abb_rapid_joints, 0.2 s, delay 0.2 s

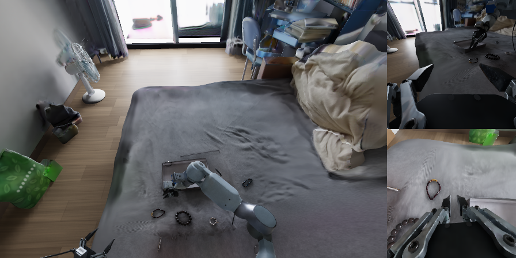R joints 14 83 -45 61 25 -28 -69, 512 208 71, -17 62 -77, 96 28 2, 17. L joints 119 -64 -97 -117 -48 17 59, 301 442 154, 88 -39 -26, -39 -92 2, 101. Camera 151 24 1113, 64 2 -76, 3 -100 0
T_ROB_R: MoveAbsJ [14.2,82.9,-45.4,60.9,24.9,-27.8,-68.9], vmax, fine, tool0;
T_ROB_R: g_MoveTo 16.5;
T_ROB_L: MoveAbsJ [118.6,-64.1,-97.4,-117.0,-48.2,16.5,58.7], vmax, fine, tool0;
T_ROB_L: g_MoveTo 101.4;

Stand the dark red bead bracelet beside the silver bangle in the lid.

T_ROB_R: MoveAbsJ [12.6,84.3,-47.8,56.7,32.1,-32.0,-73.2], vmax, fine, tool0;
T_ROB_R: g_MoveTo 17.3;
